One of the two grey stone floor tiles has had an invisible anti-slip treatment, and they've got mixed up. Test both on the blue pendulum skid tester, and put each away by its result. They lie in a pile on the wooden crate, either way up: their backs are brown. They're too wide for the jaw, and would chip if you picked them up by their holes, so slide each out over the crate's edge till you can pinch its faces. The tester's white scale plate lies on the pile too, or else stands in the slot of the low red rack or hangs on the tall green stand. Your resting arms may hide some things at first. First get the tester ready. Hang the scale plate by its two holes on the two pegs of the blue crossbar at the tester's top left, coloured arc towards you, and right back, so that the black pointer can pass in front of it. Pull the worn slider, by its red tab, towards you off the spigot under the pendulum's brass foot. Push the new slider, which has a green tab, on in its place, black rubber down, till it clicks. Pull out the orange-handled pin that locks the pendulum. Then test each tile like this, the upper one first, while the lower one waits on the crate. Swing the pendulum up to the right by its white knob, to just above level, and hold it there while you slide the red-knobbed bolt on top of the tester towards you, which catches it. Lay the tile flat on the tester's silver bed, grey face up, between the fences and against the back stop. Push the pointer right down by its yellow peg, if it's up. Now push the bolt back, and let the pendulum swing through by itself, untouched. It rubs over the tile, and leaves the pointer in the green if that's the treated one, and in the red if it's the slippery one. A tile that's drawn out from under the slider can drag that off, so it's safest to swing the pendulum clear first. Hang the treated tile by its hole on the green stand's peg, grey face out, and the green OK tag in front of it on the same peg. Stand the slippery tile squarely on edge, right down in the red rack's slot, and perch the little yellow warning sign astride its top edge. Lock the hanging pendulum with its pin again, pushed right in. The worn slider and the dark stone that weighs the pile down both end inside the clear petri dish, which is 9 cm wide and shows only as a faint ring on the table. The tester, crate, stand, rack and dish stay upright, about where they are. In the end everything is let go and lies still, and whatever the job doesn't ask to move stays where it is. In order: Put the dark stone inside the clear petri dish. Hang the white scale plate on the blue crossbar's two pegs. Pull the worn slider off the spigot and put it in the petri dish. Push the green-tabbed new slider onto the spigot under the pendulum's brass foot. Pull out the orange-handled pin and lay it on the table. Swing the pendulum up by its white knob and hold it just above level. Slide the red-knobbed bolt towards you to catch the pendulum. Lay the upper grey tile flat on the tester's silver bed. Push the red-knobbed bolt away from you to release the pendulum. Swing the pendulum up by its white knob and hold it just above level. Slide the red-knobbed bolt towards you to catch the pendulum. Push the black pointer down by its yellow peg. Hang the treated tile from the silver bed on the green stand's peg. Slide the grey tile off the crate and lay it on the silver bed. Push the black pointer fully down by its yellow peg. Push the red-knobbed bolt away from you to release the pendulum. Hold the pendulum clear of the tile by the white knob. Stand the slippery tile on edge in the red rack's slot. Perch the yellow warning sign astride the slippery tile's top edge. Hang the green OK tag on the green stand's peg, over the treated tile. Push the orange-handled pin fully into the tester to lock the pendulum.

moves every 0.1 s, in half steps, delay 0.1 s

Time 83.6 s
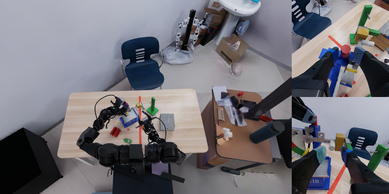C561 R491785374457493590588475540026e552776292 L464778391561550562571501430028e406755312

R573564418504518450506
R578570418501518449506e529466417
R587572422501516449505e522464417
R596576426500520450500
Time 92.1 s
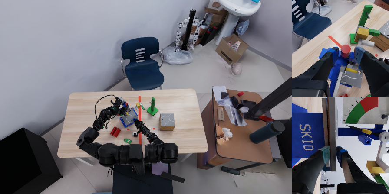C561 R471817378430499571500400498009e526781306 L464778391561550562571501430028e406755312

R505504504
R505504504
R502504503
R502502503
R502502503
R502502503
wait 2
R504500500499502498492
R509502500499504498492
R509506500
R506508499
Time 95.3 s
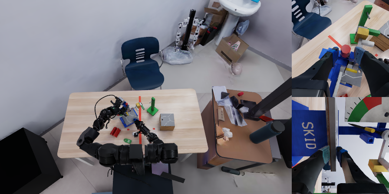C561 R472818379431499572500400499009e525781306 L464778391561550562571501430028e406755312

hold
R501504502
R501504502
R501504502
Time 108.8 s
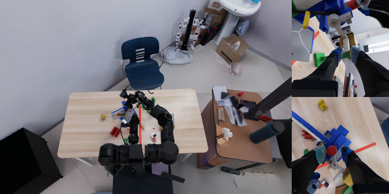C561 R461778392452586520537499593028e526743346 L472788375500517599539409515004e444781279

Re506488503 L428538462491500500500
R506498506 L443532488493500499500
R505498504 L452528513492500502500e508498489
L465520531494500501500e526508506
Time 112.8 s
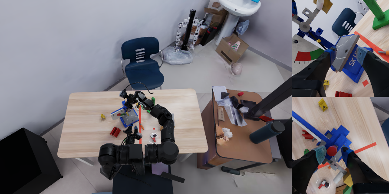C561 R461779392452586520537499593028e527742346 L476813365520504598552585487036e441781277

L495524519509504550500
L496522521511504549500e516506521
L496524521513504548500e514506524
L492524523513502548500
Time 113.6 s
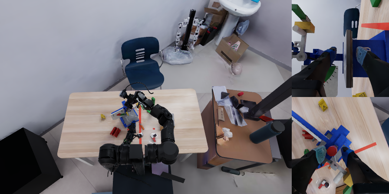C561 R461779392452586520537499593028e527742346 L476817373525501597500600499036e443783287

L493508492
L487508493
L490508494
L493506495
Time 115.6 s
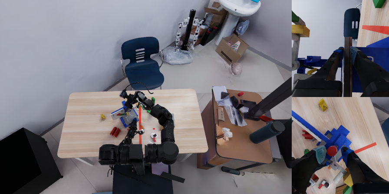C561 R461779392452586520537499593028e527742346 L478818381525500597501600500009e443783296

L502498503500500500492
L501498502502500499492
L501500502
hold
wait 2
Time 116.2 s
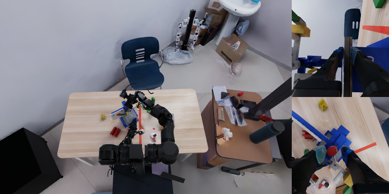C561 R461779392452586520537499593028e527742346 L478818381525499597500600501009e443783295

L509502483
L519500464
L529498449
L533500445e489500476
L539494439e486498478
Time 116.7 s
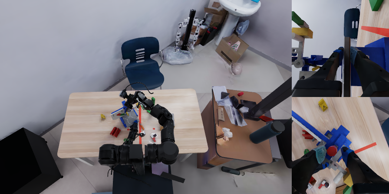C561 R461779392452586520537499593028e527742346 L482818373523500597500600500009e443783291

L544490432
L541488438496504493492
L535486448491504489492
L521488472480504477492e471494489
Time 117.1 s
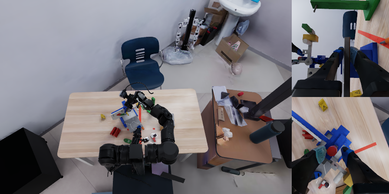C561 R461779392452586520537499593028e527742346 L488818362524506597505600493009e440782286

L510492485470506466492e460492497
L505482502470506462492
L507472508471502461492
R511480496 L502474508470498462492
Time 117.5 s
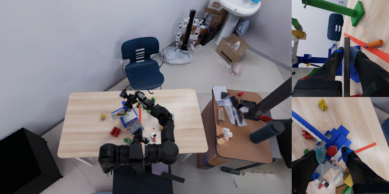C561 R461779392452586520537499593028e528742346 L489819361529523593525592470009e435781285

R523460492 L498478508468494463492
R541460500506500503500 L498476513468492463492
R550468507512500509500 L499474514468490463492
R574488509517504514500 L496472518469488465492e508500489
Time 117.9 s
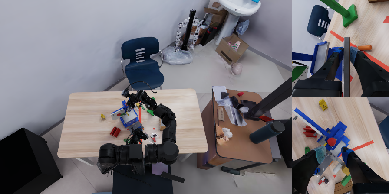C561 R470771392449582525538495592028e539742344 L488818362533542584549568446009e433780284

R590500509520504519500 L495472519470484466492e515504489
R604514497522506520500 L492472523469480465492
R606518484525508520500 L498468524469478465492
R599522461526508518500 L494468526471476468492
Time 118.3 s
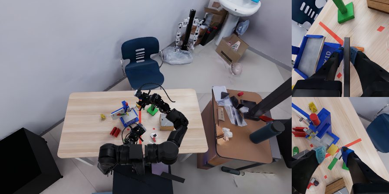C561 R490772393440568542545485588028e558746331 L487816364533557575569539440009e436781284

R597526448528510517500 L495464532473474467492
R587532435528512517505e585510373 L494464535477470467492
R582540425527514515505e571490369 L494464535479468466492
R568546412526516513500 L495466532479468466492
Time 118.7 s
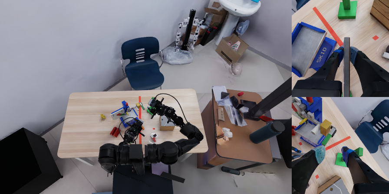C561 R508776382438548563556471578032e574745311 L486813368532566568586510450009e443783286

R560552407526516510500 L492464534481464467492
R543560400530516508500 L494462535487462464492e519502526
R533570395529520507500 L495464532488460463492e511502524
R509576397529520507500 L494468531494462464492
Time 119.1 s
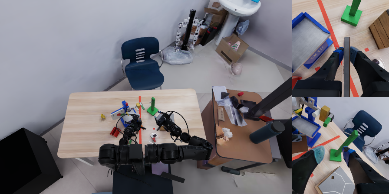C561 R517784366446524581568455558032e578744296 L485808374530567568595483474009e449783289

R494576407530522504500 L497470527497462465492
R468576431531522503500 L500470525502460462492
R454576446531522499500e409636395 L502474520504460461492e515500494
R444572474531526499500 L501480513506460462492e508498486
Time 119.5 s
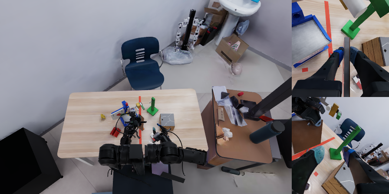C561 R510794354454502589573443539032e569758288 L485803378528559575592460497009e454783289

R442574491528530496500 L501482511511464466492
R441558505523522496500e345580444 L509484504515464464492
R454546512517520497500 L510486501516464463492
R482532508505512497500 L500494500511478478492e505498484
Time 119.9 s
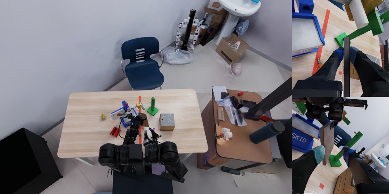C561 R497805353468486594576437516032e545776274 L487800380520545587577438514009e458782285

R497518502 L497498499504492495492
L500494500
L498494501
L498494501
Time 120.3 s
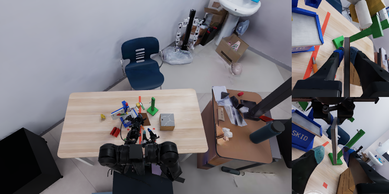C561 R497806354469486594576437516032e540777274 L487801380519544588576436515009e459782283

L498494501
L498494501
L498494501
L498496501
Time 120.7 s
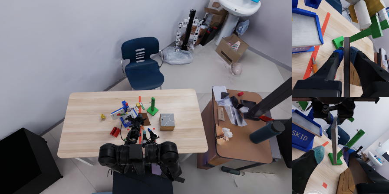C561 R497806354469486594576437515032e540778274 L487800380519544588576436515009e459782283

hold
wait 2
R493498520
R488496541
R485492552
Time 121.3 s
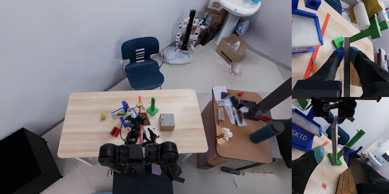C561 R497806357469486594575436515032e538778275 L487800380519543588576436515009e459782283

R483492551e461514520
R487496530501500502468e466508505
R501500513499502503468
R500502500500500500481
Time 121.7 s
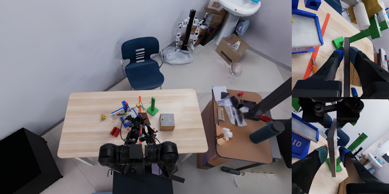C561 R494805363468486594575436516009e534780278 L487800380519543588576436515009e459782283

R503500501500502500492
R503500501500502500492
R503500501500500500492
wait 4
L500500500500500500518
L500500500500500500518
L500502500498500501514
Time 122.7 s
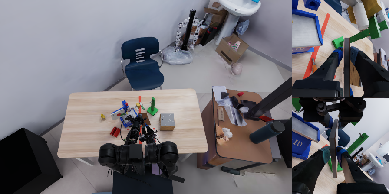C561 R495806364470487594576437515009e534780278 L487800380519543588576436515024e459782283

R495496498
R495496498
R496498497 L501504497
hold
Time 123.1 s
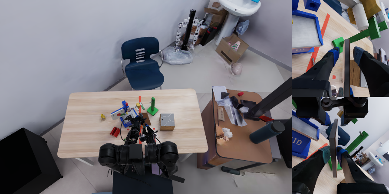C561 R495806364469486594576437515009e534780278 L487800380519543588576437515025e458782282

L495492480
L492480461
L491476448
Re483500491 L493476447e460494461
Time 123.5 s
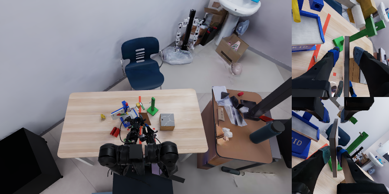C561 R495806364469486594576437515009e535780278 L485797374518543588576437515025e456781279

R515504510483492510492e505496488 L496484468e464498481
R535512522464488522492 L500492488
R542502522464480525492
R548492524466480526492
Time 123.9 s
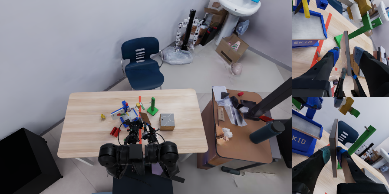C561 R499807367461500592580451534009e539779278 L484795370518544588577438515025e452781276

R543484524469478531492 L503498498
R543478528472476532492 L503498498
R546474538476476534492
R552468549481476536492 Le489502504
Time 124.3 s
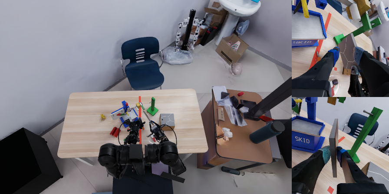C561 R507805372446509584582482555009e548777282 L484795370518544588576437515025e452781276

R552472556483476535492 Le489502504
R552476560486476533492
R526478559492484523492
R503478555496492514492e510492563
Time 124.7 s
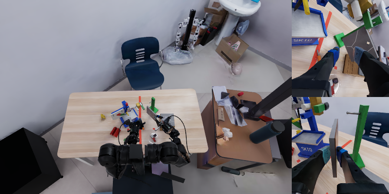C561 R517802382433505574574505567009e553775294 L484795369519544588576437516025e451781276

R471480546499496507492e501494552
R455484543
R460484536
R465482528
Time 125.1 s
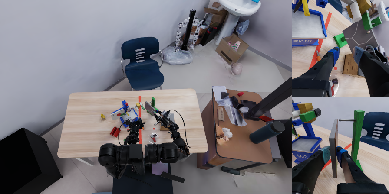C561 R510799390431505573573507568009e553775303 L484795370518544588576437515025e451781276

R481490515
R490494508e504496511
R497496502e508494507
R496494500
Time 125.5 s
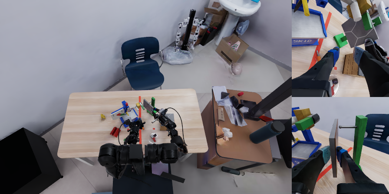C561 R507799392431504572572508569009e552775305 L484795370518544588576437515025e451781276

R501492502
R501492502
R498492501
R498496501
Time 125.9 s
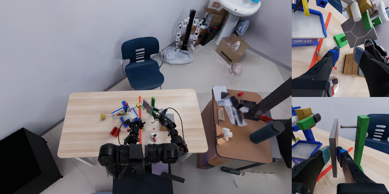C561 R507798392431504573573508568009e552775306 L484795370518544588576437515025e451781276

hold
hold
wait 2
R503496501500496500492
R505494504500490500492
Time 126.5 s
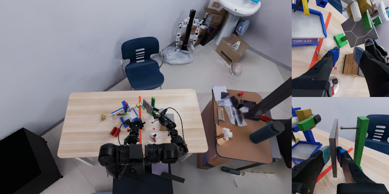C561 R507798392430503572572508569009e552774306 L484795370518544588576437515025e451781276

R507492505502488499492
R508494507502490499492
R506498503499494498492e517484518
Re515488510
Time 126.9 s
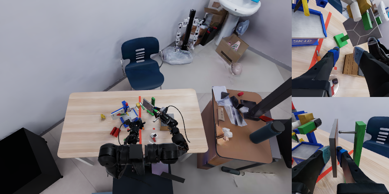C561 R509796393426502567567508574009e554773309 L484795370518544588576437515025e451781276

R501504497
R497502499
hold
R499504498
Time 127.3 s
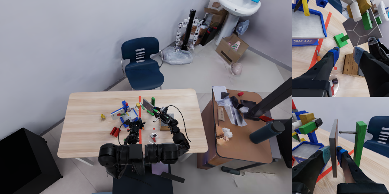C561 R508796393425503567567508574009e555772310 L484795370518544588576437515025e451781276

hold
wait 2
R503504498
R507506496
R505504497
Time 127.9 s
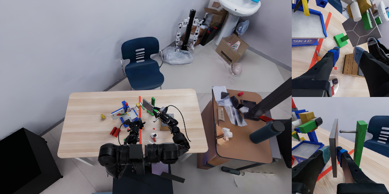C561 R509797393426503567567507574009e555772310 L484795370518544588576437515025e451781276

R503504498
hold
hold
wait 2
R504502503
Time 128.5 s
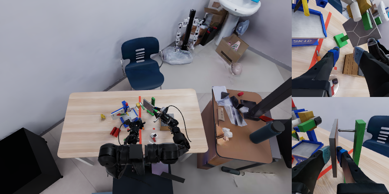C561 R509797393426503567567507574009e555772310 L484795370518544588576437515025e451781276

R506502506
R507500508
R507496512
R508492514e511484519
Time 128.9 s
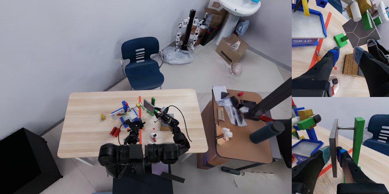C561 R510798393425504566566508575009e555771311 L484795370518544588576437515025e451781276

R511494515e513482520
R510496510
R509498509
R503498505
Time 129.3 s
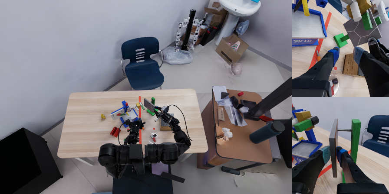C561 R511797395425503566566508575009e556769313 L484795370518544588576437515025e451781276

R502498503
R502498503
R502498503
R502496503
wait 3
R508500510
R515500519
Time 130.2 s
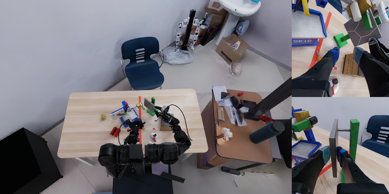C561 R512797396426503567567507574009e556769314 L484795370518544588576437515025e451781276

R518498524
R513500523501498502492
R507502517
R505504513e493486529
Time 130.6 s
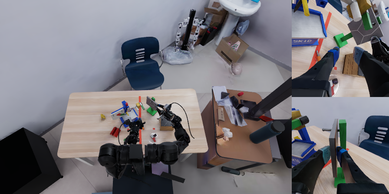C561 R516797400426503567567506574009e555767319 L484795370518544588576437515025e451781276

R498506505500498500514e499488519
R497502504501498497514
R499500503500500500511
R498508497
